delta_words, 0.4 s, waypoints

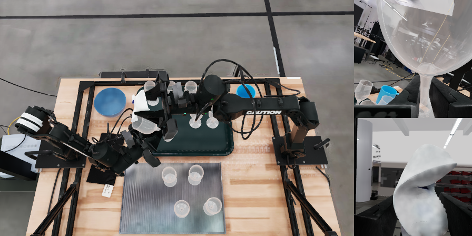R -109 550 290, -95 -27 -17, -16 -4 99, 39. L -62 736 297, 78 -23 58, 46 -41 -79, 8. Camera 1047, -1 91 42, 100 1 0

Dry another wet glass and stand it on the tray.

R left 1 down 21 tipaway 0 close 4 L close 8
